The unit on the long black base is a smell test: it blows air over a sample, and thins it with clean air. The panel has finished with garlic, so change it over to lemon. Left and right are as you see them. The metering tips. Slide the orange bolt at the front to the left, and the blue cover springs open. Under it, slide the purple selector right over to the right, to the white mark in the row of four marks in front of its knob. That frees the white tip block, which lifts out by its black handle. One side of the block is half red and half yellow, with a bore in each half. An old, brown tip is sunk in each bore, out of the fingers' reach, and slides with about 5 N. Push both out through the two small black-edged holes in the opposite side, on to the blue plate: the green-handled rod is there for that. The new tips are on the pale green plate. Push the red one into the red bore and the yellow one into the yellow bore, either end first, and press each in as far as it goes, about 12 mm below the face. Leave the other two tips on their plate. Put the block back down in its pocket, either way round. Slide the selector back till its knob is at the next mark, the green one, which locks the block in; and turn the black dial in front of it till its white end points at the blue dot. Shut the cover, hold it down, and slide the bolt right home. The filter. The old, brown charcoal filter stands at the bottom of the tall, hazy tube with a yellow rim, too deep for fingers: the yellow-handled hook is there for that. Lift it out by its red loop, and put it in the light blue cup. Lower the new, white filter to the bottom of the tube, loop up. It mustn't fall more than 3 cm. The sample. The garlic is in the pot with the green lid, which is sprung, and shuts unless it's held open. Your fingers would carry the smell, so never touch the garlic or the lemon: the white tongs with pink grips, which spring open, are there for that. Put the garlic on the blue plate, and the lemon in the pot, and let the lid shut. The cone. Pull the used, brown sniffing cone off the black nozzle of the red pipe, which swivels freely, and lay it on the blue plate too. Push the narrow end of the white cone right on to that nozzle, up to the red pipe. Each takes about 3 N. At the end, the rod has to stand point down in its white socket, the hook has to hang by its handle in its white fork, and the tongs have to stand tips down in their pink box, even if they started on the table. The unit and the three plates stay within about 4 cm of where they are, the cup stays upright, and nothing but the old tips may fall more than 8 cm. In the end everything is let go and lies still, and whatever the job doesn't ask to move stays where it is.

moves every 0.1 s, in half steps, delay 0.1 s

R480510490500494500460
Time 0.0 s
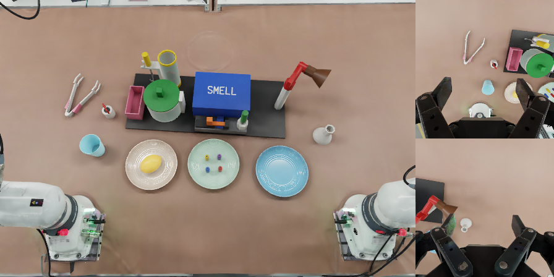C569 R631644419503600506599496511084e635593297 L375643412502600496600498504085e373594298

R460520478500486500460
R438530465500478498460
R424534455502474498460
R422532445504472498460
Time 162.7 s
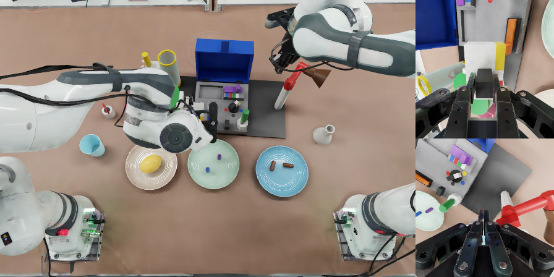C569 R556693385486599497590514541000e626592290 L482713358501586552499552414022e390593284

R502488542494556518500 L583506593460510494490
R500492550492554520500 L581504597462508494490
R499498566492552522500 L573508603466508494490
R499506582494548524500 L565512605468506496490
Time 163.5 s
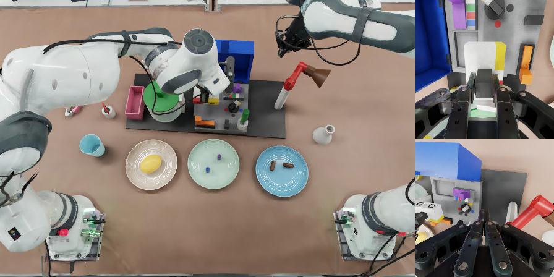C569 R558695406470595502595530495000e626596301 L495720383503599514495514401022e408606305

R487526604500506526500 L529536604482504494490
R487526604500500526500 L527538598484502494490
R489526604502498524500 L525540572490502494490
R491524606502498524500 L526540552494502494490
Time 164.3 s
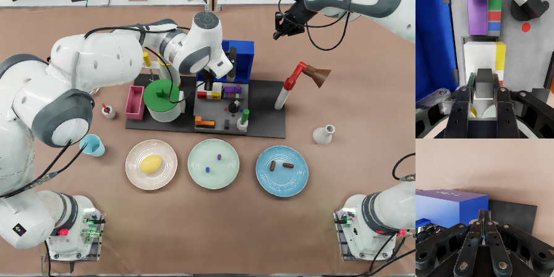C569 R558705432455589503589545492000e624607322 L497734394502600503494503400022e415618318

R443540570504496520500 L514488526504500492490
R426544547504496516500 L512484528504500492490
R412546529504498514500 L512484526504500492490
R408542517504498512500 L510484526504500492490
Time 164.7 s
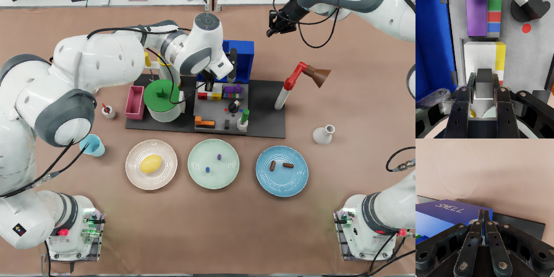C569 R551714439451587502587549493000e622615331 L498735394502600503494503400022e416619318

R430524513504500510500 L510486524504500492490
R440518513504502510500 L510486524504500492490
R448512514502502510500 L510486524504500492490
R452512514502504510500 L510486524504500492490
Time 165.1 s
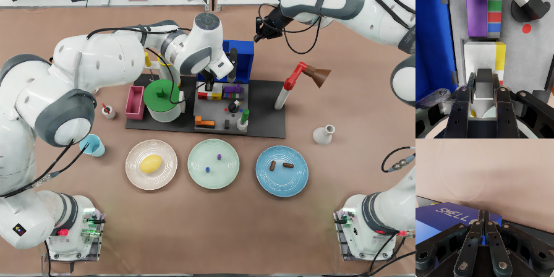C569 R541721439451587502587549495000e618620335 L498734394502600503494504400022e416619318

R458510514502504508500 L510486524504500492490
R462508514502504508500 L508488522502500494490
R466504512500504508500 L506492516
R470502512500504508500 L504496508
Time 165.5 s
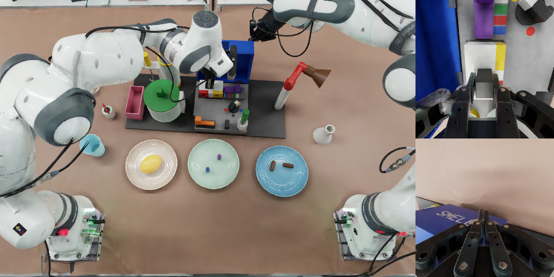C569 R537724439450587502587550495000e616622336 L498733397505600505494505400022e415619319

R474500514502504508500 L504500502
R476500514502504508500 L504502500
R476500512502504506500
R474498512502504506500
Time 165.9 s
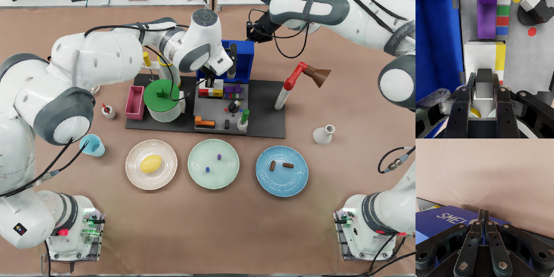C569 R534726439450586502586550495000e615624337 L499732397505600505494505400022e415619319

R480494512502504506500
R486492512502504506500
R492490512500504506500
R494490512500504506500
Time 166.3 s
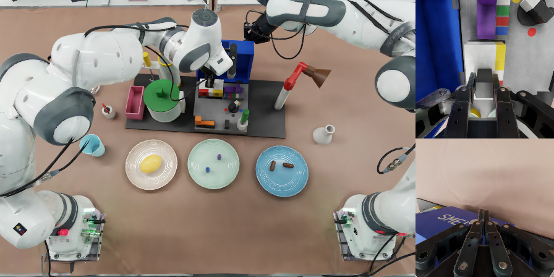C569 R533726439450586503586550495000e614625338 L499733397505600505494505400022e415619319

R494488512500502506500
R494488510502502506500
R494488510502502506500
R496490508500502506500
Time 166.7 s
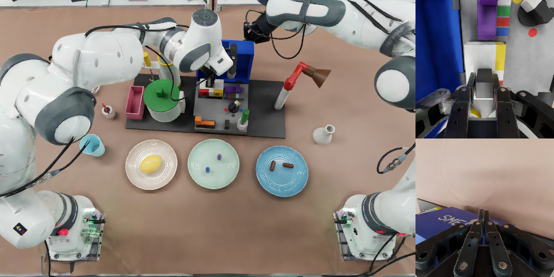C569 R532726439449586503586551495000e614625338 L499733397505600505494505400022e415619319

R496490508500502506500
R496490508500502506500
R496488508500502506500
R496488508502502506500
R496488508500502506500
R496490506
R496490506
R496492506
R496492504
R496492504
R496492504
R496492504
R496492504
R496492504
R496492504
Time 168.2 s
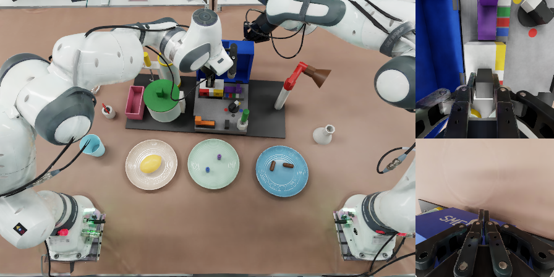C569 R532725440448586503585552494000e614625338 L499733397505600505494505400022e415619319

R498496504
hold
hold
hold
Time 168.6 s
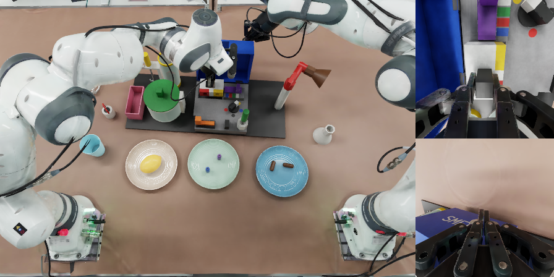C569 R532725440447585503585553493000e614625338 L499733397505600505494505400022e415620319

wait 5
L498506498
L498512498
L498518498
L496524500
L494524498
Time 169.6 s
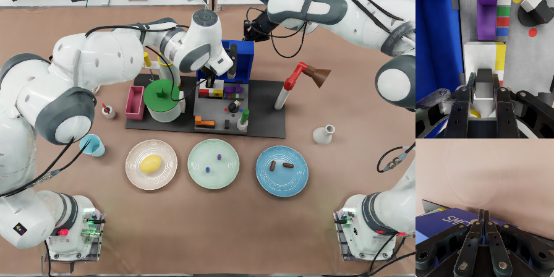C569 R532725440447585503585553494000e614626338 L499734397505600504494504400022e416620319

L494524498
L490520494
L488516490500500500490
L488516490
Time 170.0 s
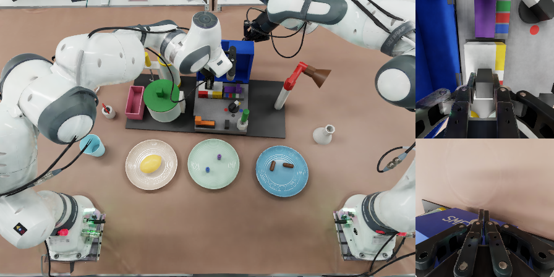C569 R532725440447585503585553494000e614626338 L498736397504600503494503400022e416621320

L486516490498500502490
L490520492
L492524494494500504490
L494526496494500504490
L496530498492500506490
L500530500492500506490
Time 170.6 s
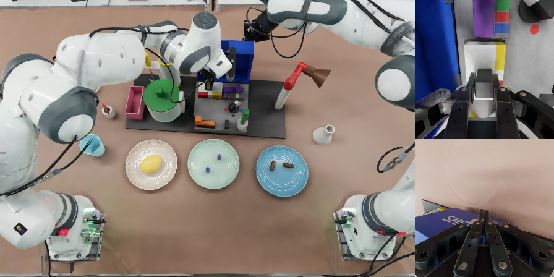C569 R532725440447585503585553494000e614626338 L498738397504600502494502400022e416622321

L500528500492500506490
L500522500494500504490
L498516498
L498516498
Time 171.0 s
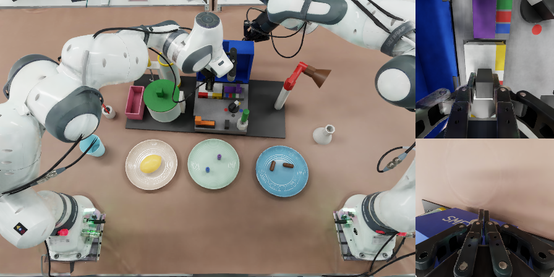C569 R532725440447585503585553494000e614626338 L498739397502600500494500400022e417624322

L498516498
L498516498
L498516498
L498516498
L498516498
L498516498
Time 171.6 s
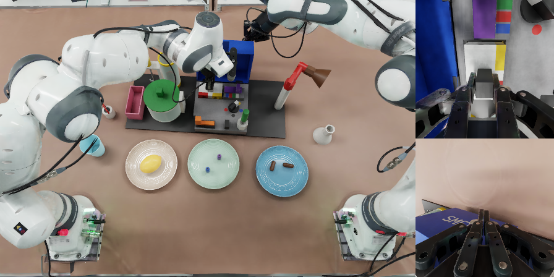C569 R532725440447585503585553494000e614626338 L498739397502600500494500400022e417624322

L498516498
L498516498498500502525
L498516498500500502525
L498516498500500502525
